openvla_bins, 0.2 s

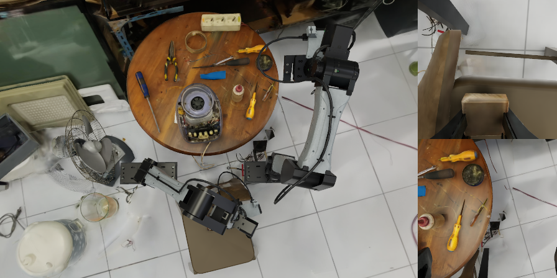R 273 -210 856, -2 -29 96, 100 -2 1, 98. L 128 301 1250, 28 8 96, 31 94 -17, 28. Camera 1104, 0 -19 -98

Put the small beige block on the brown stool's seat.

128 128 128 128 128 128 255 128 129 131 128 128 129 42
